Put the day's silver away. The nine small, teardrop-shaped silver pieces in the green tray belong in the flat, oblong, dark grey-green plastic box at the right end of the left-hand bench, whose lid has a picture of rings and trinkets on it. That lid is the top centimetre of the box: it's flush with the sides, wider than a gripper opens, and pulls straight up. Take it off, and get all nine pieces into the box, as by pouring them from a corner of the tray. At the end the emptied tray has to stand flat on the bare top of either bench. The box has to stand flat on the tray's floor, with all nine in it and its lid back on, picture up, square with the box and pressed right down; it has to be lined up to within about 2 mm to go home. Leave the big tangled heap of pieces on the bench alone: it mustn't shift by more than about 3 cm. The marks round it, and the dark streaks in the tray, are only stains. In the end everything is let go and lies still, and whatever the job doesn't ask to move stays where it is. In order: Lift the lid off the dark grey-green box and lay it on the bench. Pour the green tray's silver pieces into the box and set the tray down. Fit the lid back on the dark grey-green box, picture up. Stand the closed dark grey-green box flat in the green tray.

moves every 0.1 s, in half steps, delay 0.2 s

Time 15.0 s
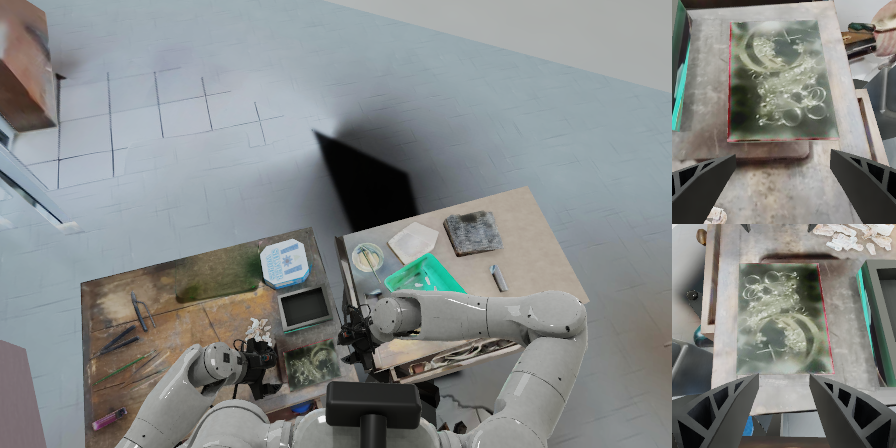C561 R514789314451586488477501597039e612694304 L471796302549587512523500403079e407712227

R506496504500502500507 L500496500
R508494505 L500496500
R506494506 L500496498
R506494506 L500496500
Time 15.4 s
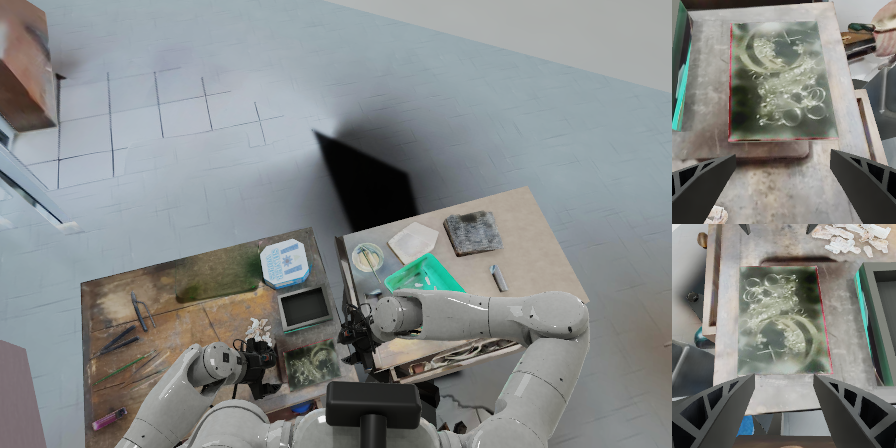C561 R514788314451586488477501597045e612694304 L471795302549587512523500403079e407712226

R506494506 L500496500
R506494504 L500496500
R506498504
R506500504
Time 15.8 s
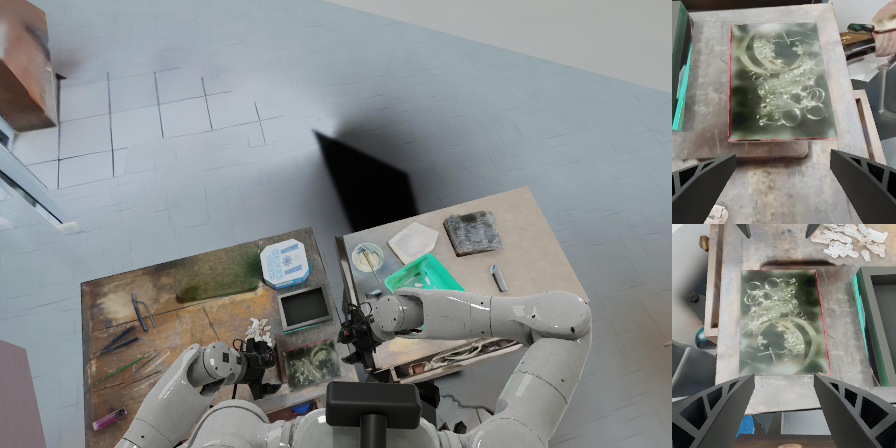C561 R514786314451586488477501597045e613693304 L470795302549587512523500403079e407712226

R508502507
R508502507
R504502504
R504504504
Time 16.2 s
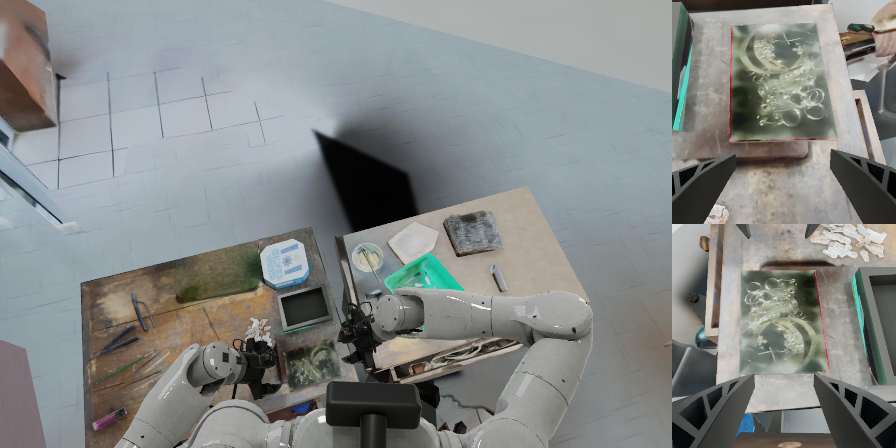C561 R514786314451586488477501597045e613692304 L470795302549587512523500403079e407712226

R504504504
R504502502
R504502502
R504502502
R504504504
R504504504
R504502502
R504502502
R504502502
R502502506502502500500e500500500
R499502514504508502500e504506494
R495502522506516506500e511512489
R494502528505524510500e517518481
R497502538507532513500e524522476
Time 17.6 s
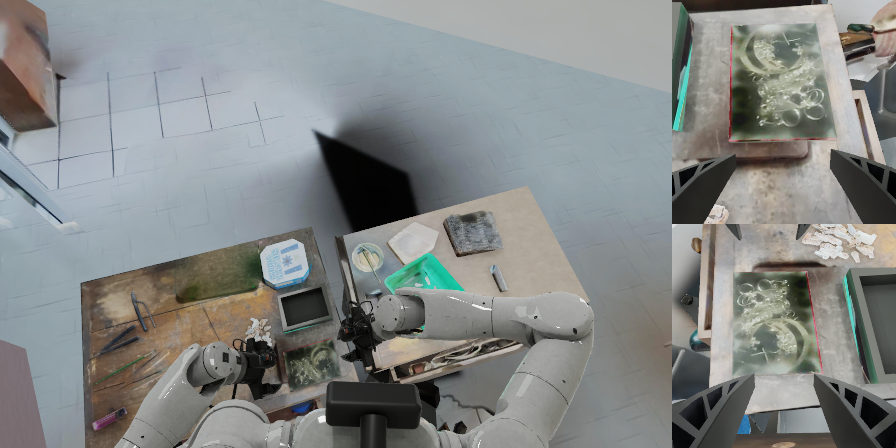C561 R514785316449585492481499598045e614693303 L471795302549587512523500403079e407712226

R505502548509538513500e526526470
R516504553509542511500e528526466
R530504558509548511500e531526460
R548506559510552507500e531524456
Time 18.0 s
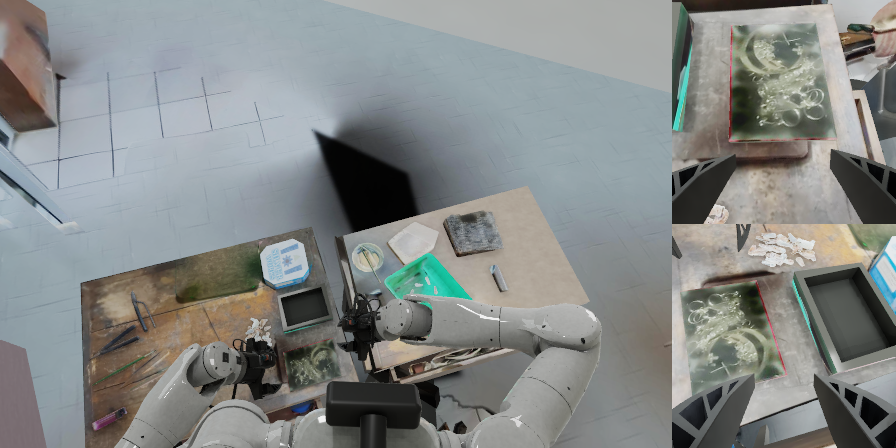C561 R513785325442580510506492599045e618697298 L471795302549587512523500403079e407712226

R566510557510554503500e531522454
R583512554510554499500e531518454
R595514546508552497500e529514452
R602514537509550493500e527512454
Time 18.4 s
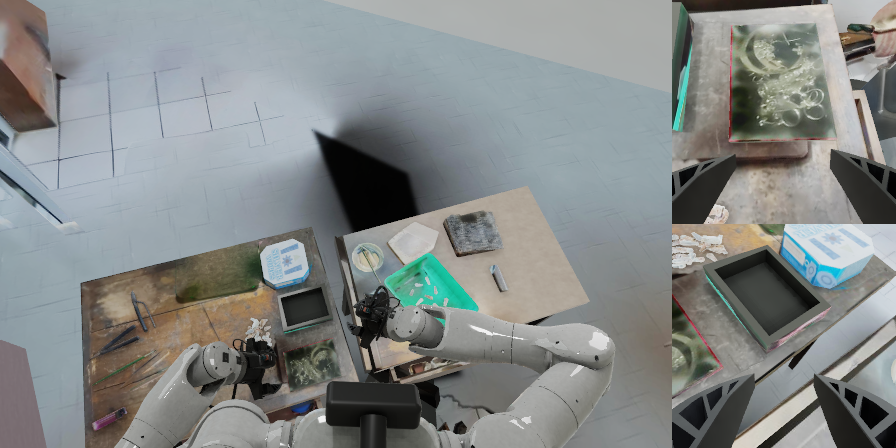C561 R522785337446576535539486591045e624702291 L471795302549587512523500403079e407712226

R607516525507546490500e523508455
R603514515505542488500e521504459
R598512509505536488500e518502465
R580510501503528490500e514500471
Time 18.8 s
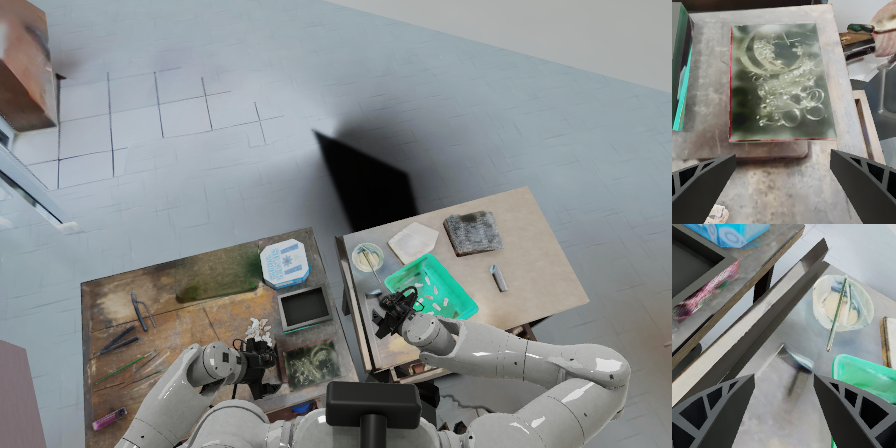C561 R544788346469575558570477567045e629704281 L471795302549587512523500403079e407712226

R564508498503522492500e511500479
R538504499502512494500e507500486
R516504497e502500494
R506502498
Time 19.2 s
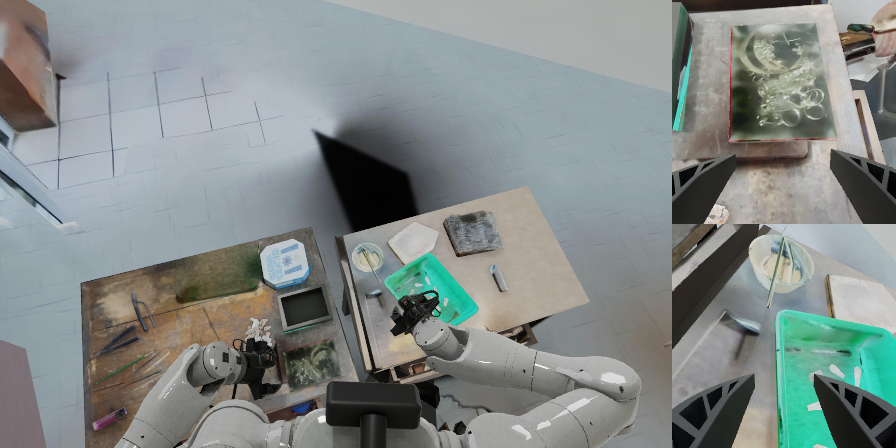C561 R559789347485575565580471553045e632704276 L471795302549587512523500403079e407712226

R504502498
R506504498
R506504498
R506502498
R504502498
R504502500
R504504500
R504504498
R504504498
R504502498
R504502498
R504504500
R506512500
R508522503
R508528501
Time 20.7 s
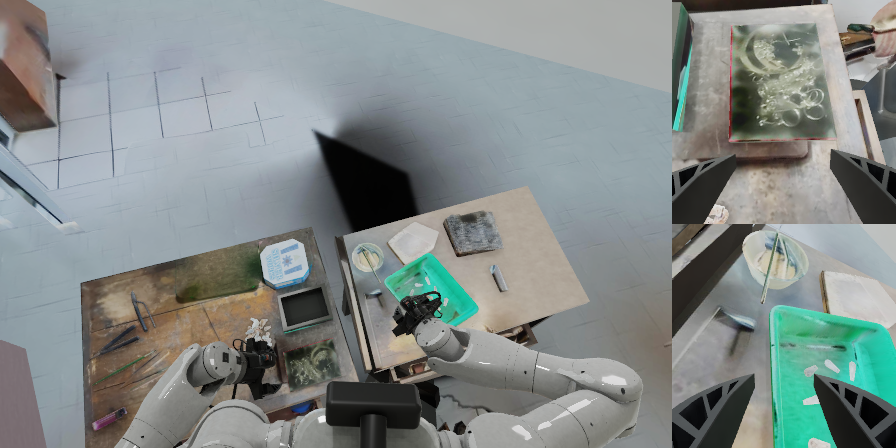C561 R560789347486575565580470552045e632705275 L471795302549587512523500403079e407712226

R510530501
R510530501
R510528501
R508528499
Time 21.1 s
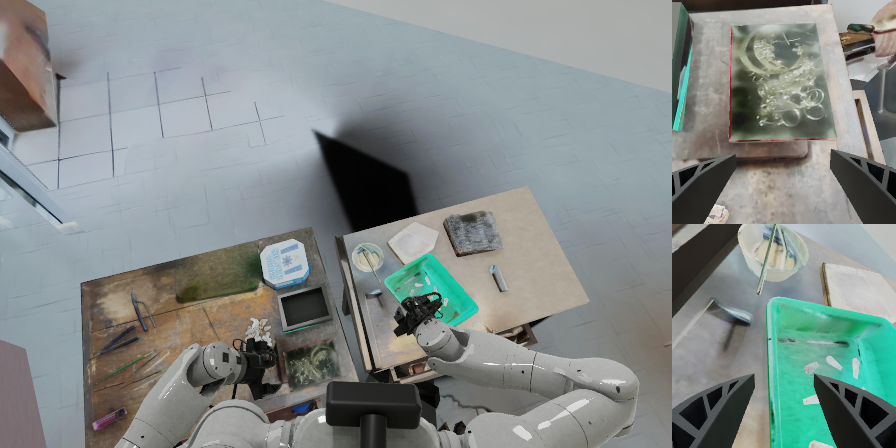C561 R562794347486575565580470551045e632706275 L471795302549587512523500403079e407712226

R508528499
R508530499
R508528501
R508528501498496498487
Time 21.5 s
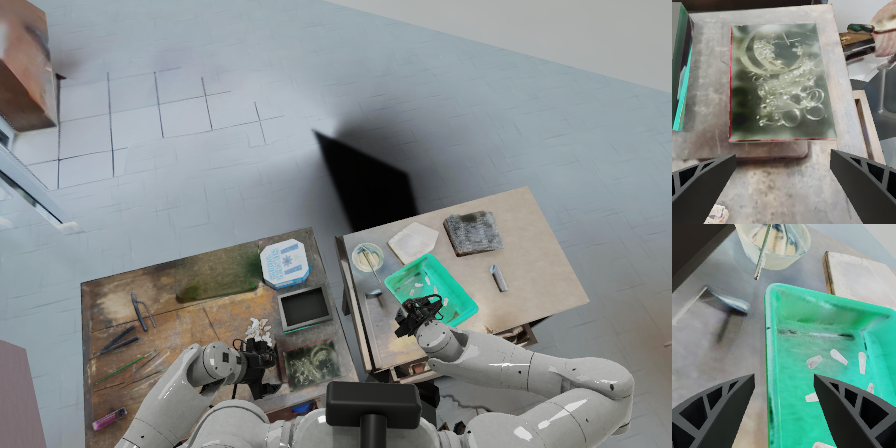C561 R563798348486575565581470551045e631707276 L471795302549587512523500403079e407712226

R506528500500492498487
R506520500500496498460
R504512496498498500466
R500504496500500500481
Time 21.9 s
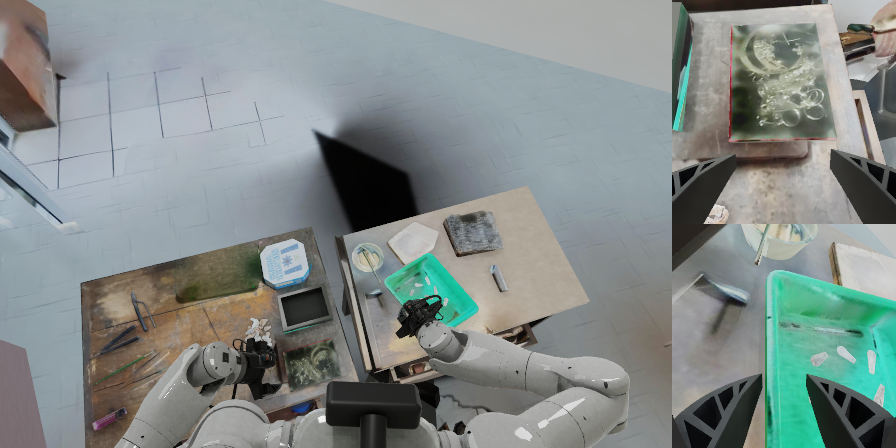C561 R564803349485575565579470554027e630708276 L471795302549587512523500403079e407712226

R504504498
R502504496
R502504496
R502492496
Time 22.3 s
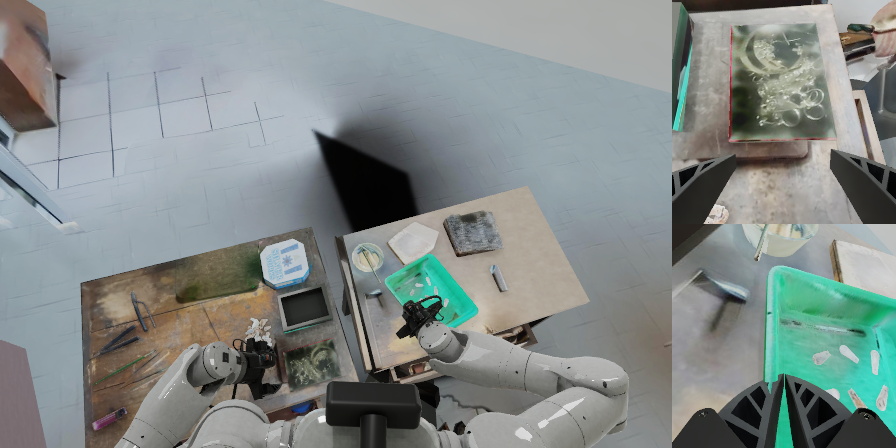C561 R564803349484575565579470553002e630708276 L471795302549587512523500403079e407712226

R502482496
R504472500
R506470504
R504470504
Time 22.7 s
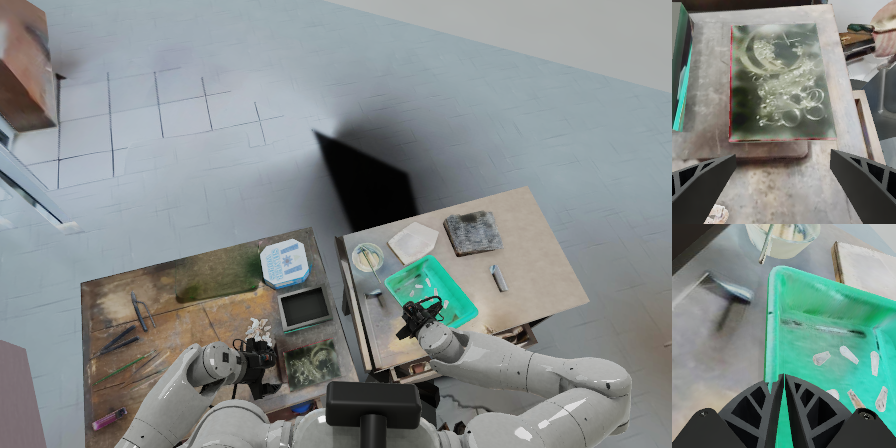C561 R564801347484575564579471554002e631707276 L471795302549587512523500403079e407712226

R504470504
R504468504
R506468504
R506470504
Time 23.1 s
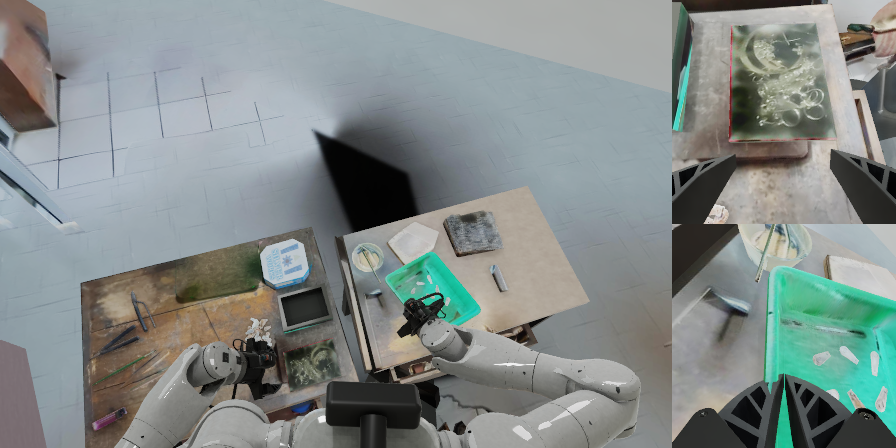C561 R563795348484575564579471554002e632705274 L471795302549587512523500403079e407712226

R506470504
R506470502
R504470502
R504482502
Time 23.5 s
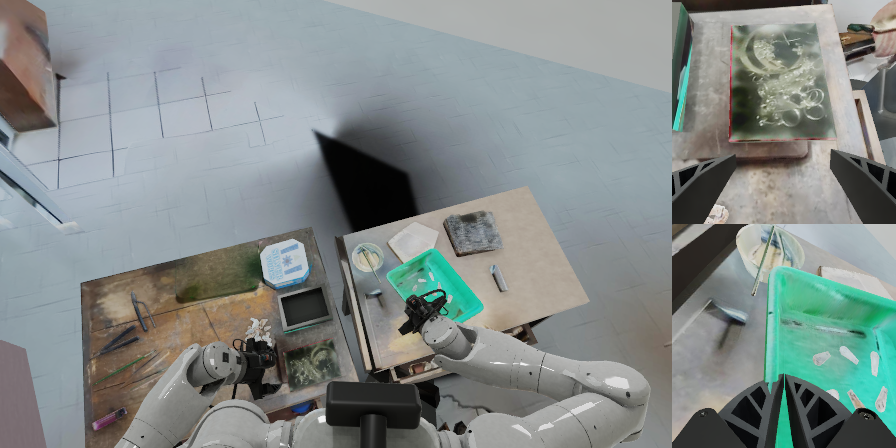C561 R564790348484575564579471554002e634702273 L471795302549587512523500403079e407712226

R504492504
R506498502
R506498502
R506500502
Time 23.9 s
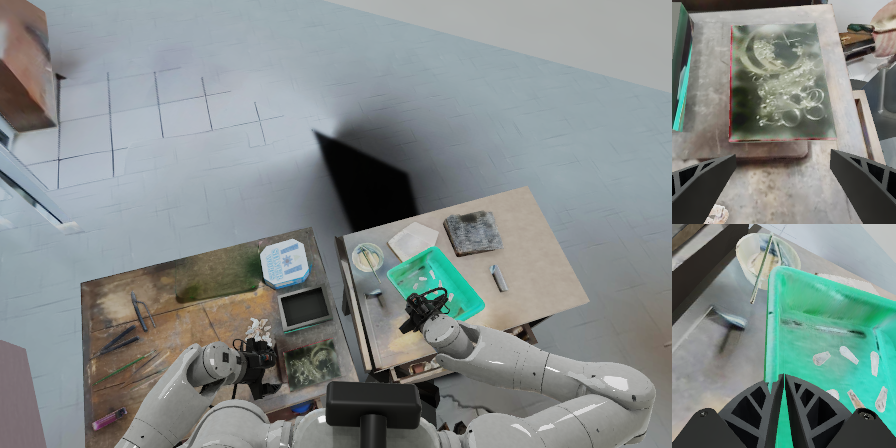C561 R563787348484575564579471554002e634701272 L471795302549587512523500403079e407712226

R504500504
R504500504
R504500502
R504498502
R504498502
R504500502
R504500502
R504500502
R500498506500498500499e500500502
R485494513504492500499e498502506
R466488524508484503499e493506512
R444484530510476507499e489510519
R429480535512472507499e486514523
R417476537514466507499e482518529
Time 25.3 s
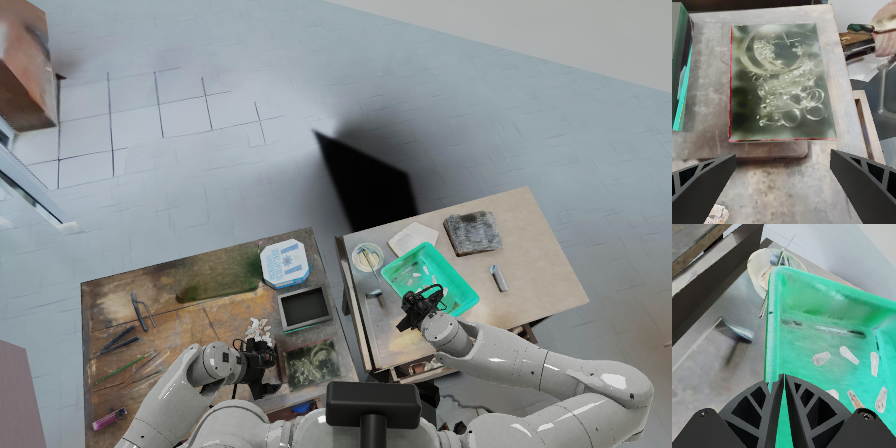C561 R558785350477573564575471560002e633702274 L471795302549587512523500403079e407712226

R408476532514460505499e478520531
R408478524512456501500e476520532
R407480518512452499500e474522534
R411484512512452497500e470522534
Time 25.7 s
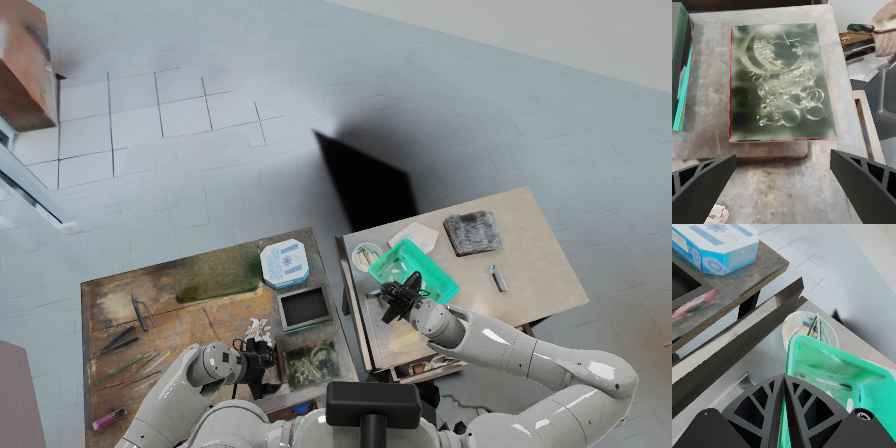C561 R541780357457566562557467575000e630705279 L471795302549587512523500403079e407712226

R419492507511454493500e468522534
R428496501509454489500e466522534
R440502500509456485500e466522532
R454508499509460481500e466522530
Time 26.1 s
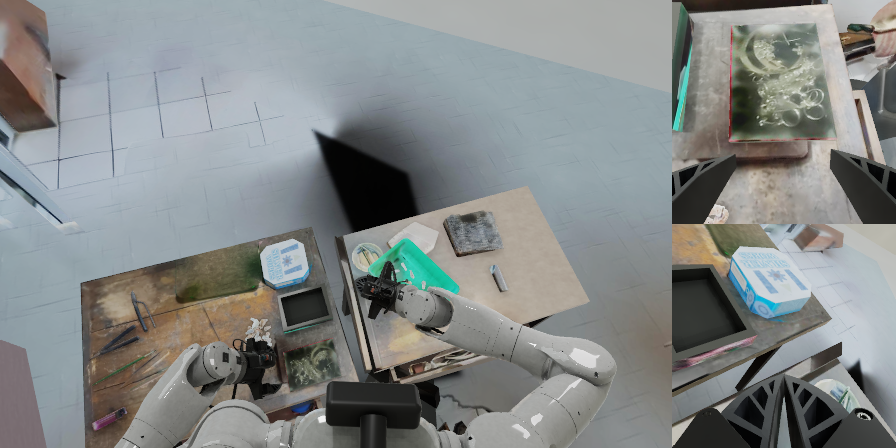C561 R523777358440564548526459587000e624709286 L471795302549587512523500403079e407712226

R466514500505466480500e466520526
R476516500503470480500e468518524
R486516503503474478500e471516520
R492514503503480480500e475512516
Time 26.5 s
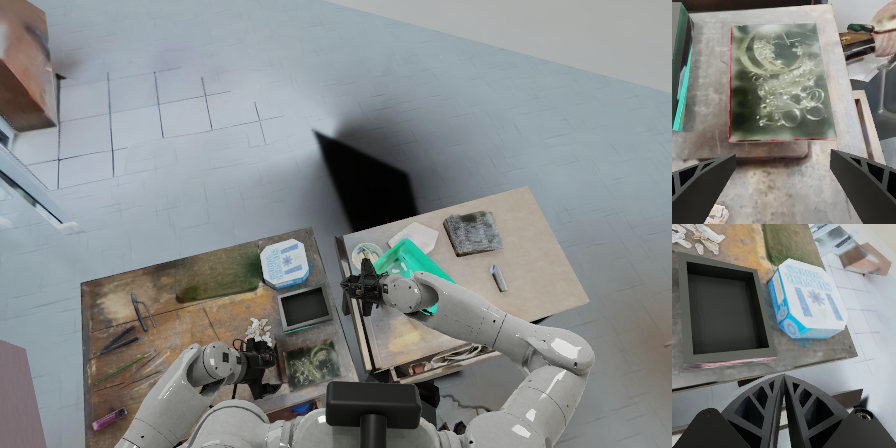C561 R514779358437570534495453588000e617713292 L471795302549587512523500403079e407712226

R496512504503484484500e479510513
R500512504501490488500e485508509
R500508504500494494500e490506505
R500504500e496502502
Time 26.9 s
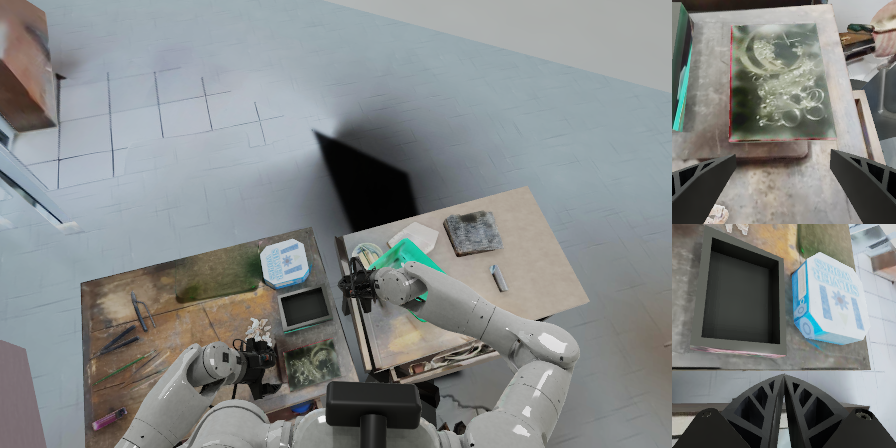C561 R513781358443578527476453585000e613715295 L471795302549587512523500403079e407712226

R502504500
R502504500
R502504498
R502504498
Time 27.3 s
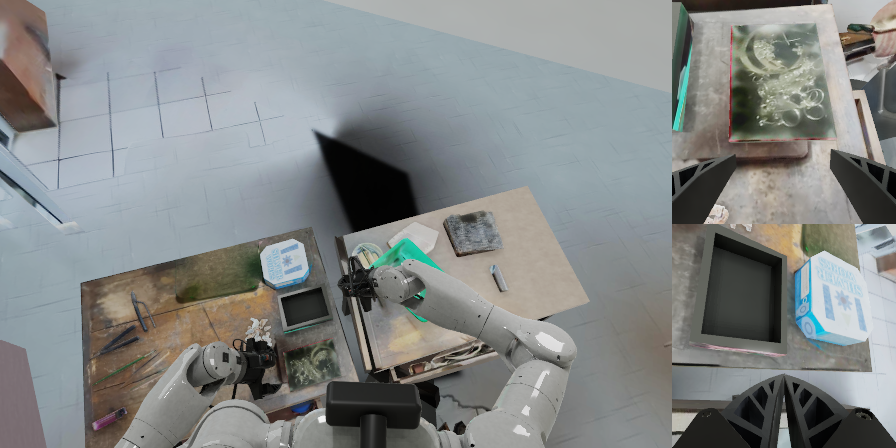C561 R513781359444578526474453584000e612716295 L471795302549587512523500403079e407712226

R502504500
R502504500
R502504498
R502504498
R502504500
R502504500
R500504498
R502504498
R502504500
R512504499498510502514
R524504496496518506507
R532506494496522506505
R532506496496522506500
R530506494493520508500
R532506494493520508500
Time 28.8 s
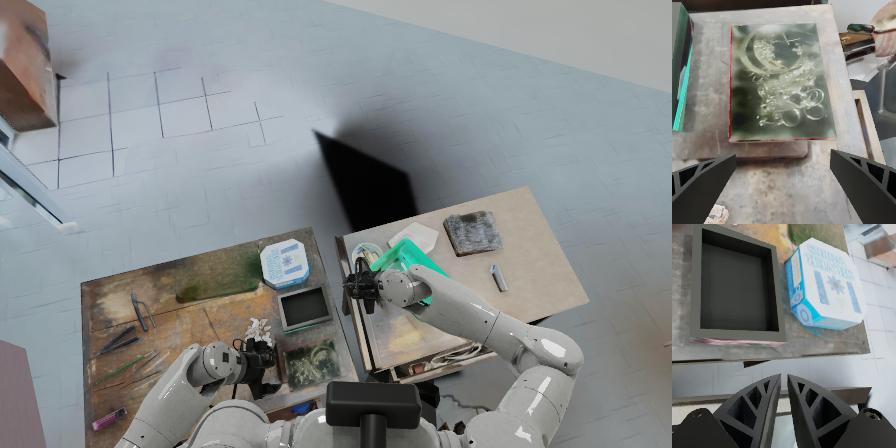C561 R517781358444577531484454587006e615717292 L471795302549587512523500403079e407712226

R532506496496522506508
R530506496496522506508
R530504494495522508508
R532504494495522508505
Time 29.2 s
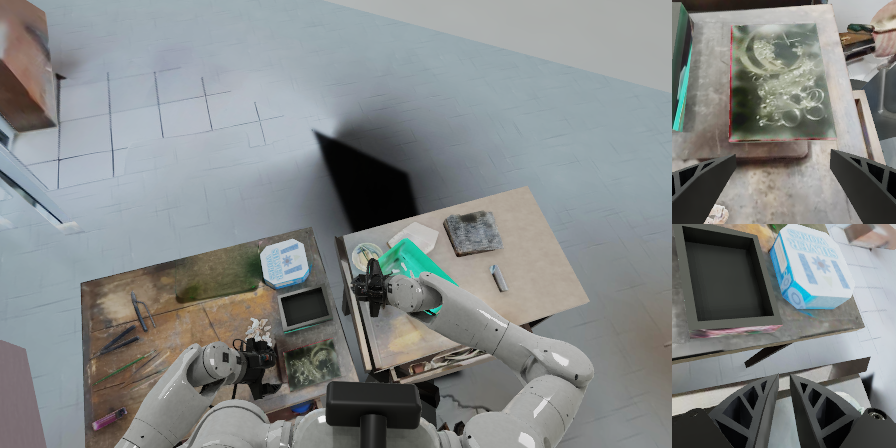C561 R522782358445575536500457590010e619718287 L471795302549587512523500403079e407712226

R532506494494520506506
R530506494494520506500
R530504496496522506506
R532506494496522506500
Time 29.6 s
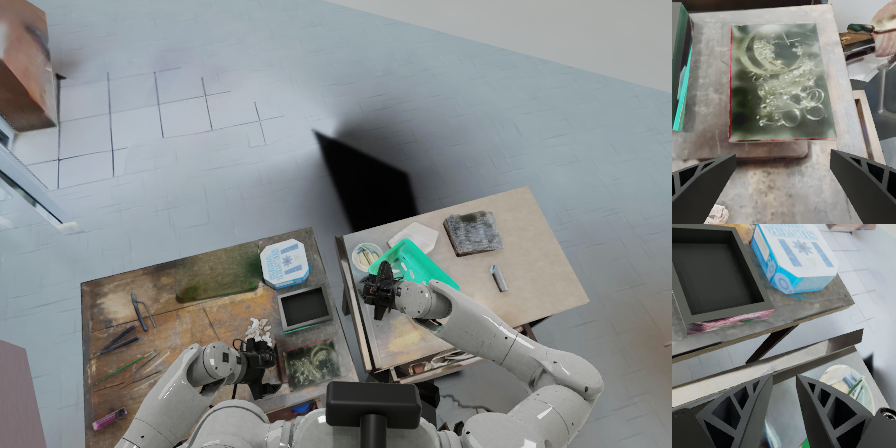C561 R529782357447573543519461590020e622719280 L471795302549587512523500403079e407712226

R532506494495520508506
R532506494493520508500
R532506494494522506506
R530504496496520506500
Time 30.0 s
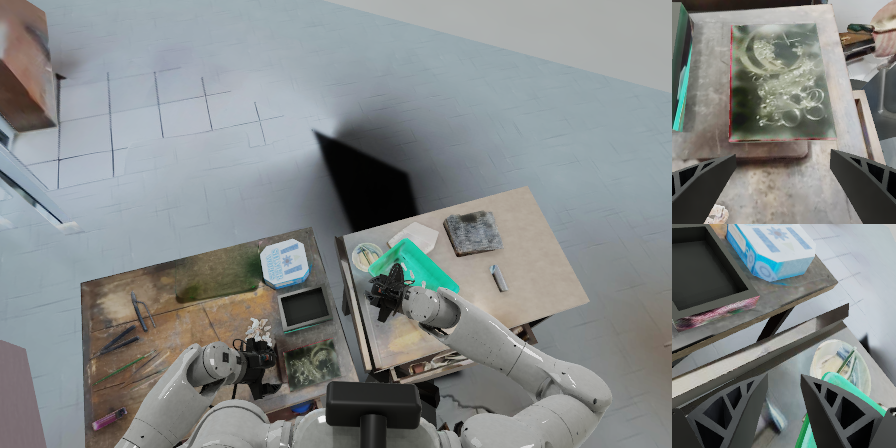C561 R535782356450572548535466587027e625720275 L471795302549587512523500403079e407712226

R518504495498512504500
R518504497498512502505
R520504495496514504500
R520506495496512504500
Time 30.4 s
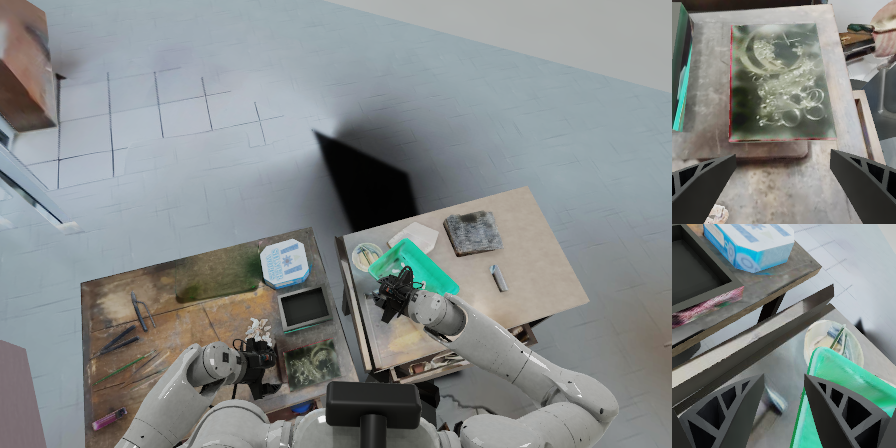C561 R539782356453571552546469583032e627720271 L471795302549587512523500403079e407712226

R520506495496512504500
R518504495498512504500
R518504497498512502500
R516504497498510502500
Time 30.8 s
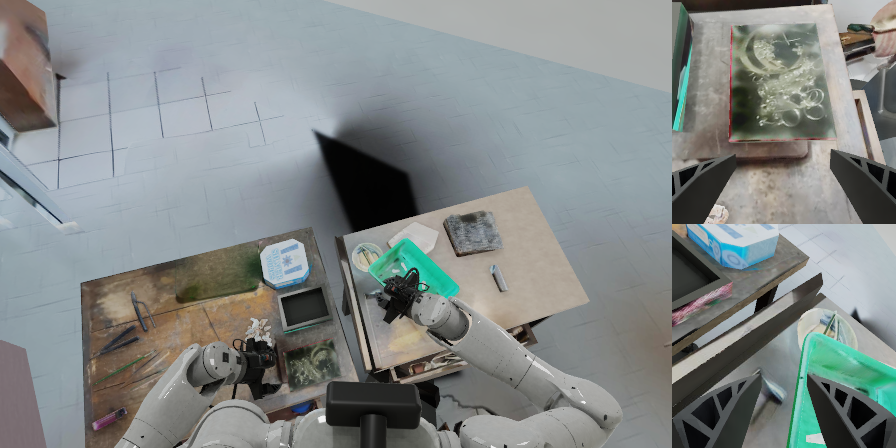C561 R543783356456571555555473579035e627720268 L471795302549587512523500403079e407712226

R514504497498508502507
R514506497498508502507
R512504497498508502500
R512504497498508502500
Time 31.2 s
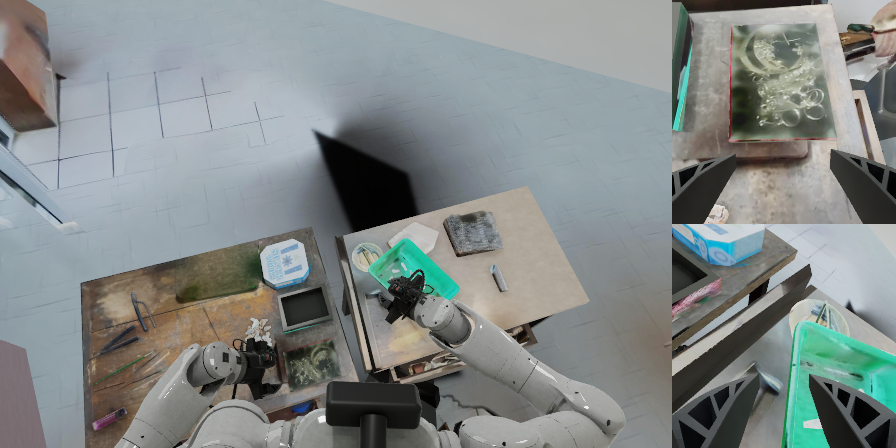C561 R545783355458571557561475576040e628720266 L471795302549587512523500403079e407712226

R510504497498506502500
R512504497498506502500
R508504497
R508504497498504500500
